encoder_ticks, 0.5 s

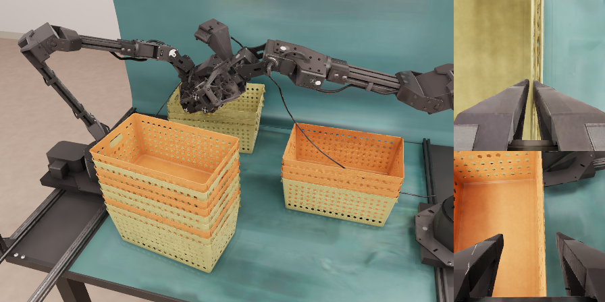R joints 11 22 -36 -13 54 25, -82 143 358, 4 78 -63, 99 -13 -10, 40. L joints 45 -23 43 -12 44 49, 204 228 166, 20 -41 -89, -98 -9 -18, 2. Camera -789 -166 807, 75 26 -60, 30 -95 -4
2174,2303,1638,1899,2658,2327,40,2563,1788,2533,1908,2551,2609,2

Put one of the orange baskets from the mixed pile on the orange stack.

2174,2303,1638,1899,2658,2328,41,2565,1790,2541,1902,2546,2603,0
